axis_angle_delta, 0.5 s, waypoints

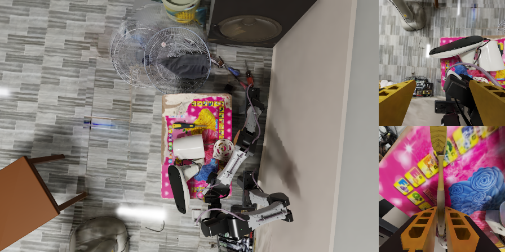R 206 187 38, 1 1 -100, 85 -53 0, 11. L 274 288 310, 45 1 -90, 1 -100 -1, 94. Camera 357 -47 1529, 0 -4 -100, -100 -4 0

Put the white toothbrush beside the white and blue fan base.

right position: -0.1 0.1 -2.3; rotation: -0.96 0.26 -0.02 0.7; gripper: 0.0
left position: 0.0 0.0 0.0
